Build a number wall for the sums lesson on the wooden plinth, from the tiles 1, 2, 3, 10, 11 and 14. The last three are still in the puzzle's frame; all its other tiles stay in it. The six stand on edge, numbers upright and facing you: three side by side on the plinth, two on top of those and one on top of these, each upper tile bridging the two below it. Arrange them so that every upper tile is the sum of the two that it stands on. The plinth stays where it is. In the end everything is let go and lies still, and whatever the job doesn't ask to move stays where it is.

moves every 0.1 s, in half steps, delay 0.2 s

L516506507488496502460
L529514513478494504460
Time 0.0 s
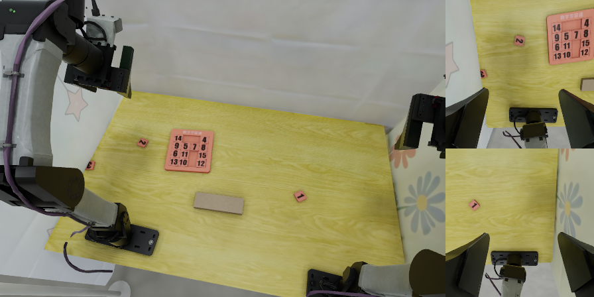C560 R608623323507589545598503479087 L437624361508588546598502479087

L540538516470490504460
L542562508466488505472
L534568497468484504480
L532574496471484506494
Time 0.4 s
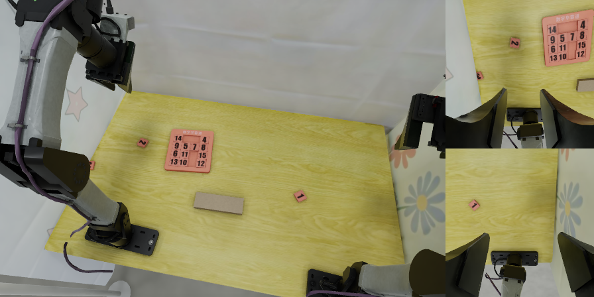C560 R608623323507589545598503479087 L442627366507592539598502479034

L533582502471484506500
L535588509473486505500
L525564513482488504500
L525564513486488503500
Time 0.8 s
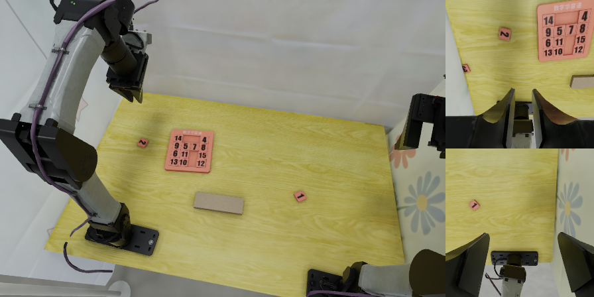C560 R608623323507589545598503479087 L448638366503597525599501483021

L527566515488490502500
L536582515482490504500
L527568513484492503500
L525570513486492503500
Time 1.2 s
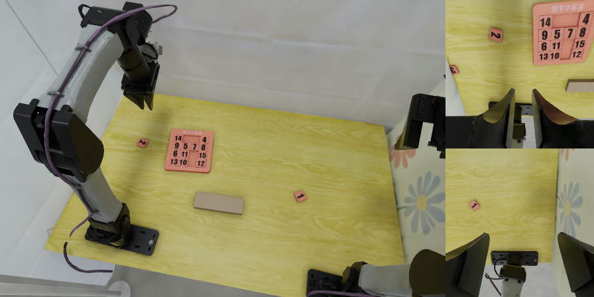C560 R608623323507589545598503479087 L453648368502599517599501486021

L527570511486490503500
L533584512484492503500
L526570507486492503500
L524574505486492503500
